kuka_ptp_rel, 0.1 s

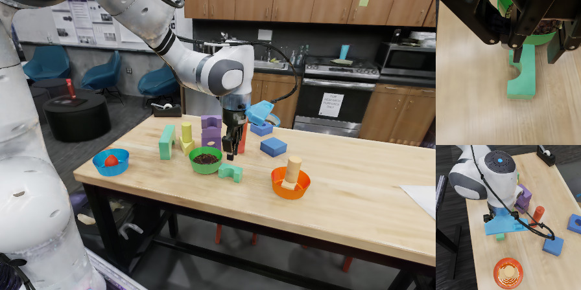R joints -20 1 0 -130 0 131 -114, 486 -177 88, -3 -1 -100, 100 7 -3, 35. Camera -124 -427 505, 77 39 -50, 45 -89 2

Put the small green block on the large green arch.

PTP_REL {A1 -0.03, A2 0.21, A3 -0.03, A4 -0.21, A5 0.01, A6 0.44, A7 -0.04}
GRIP(35.0)
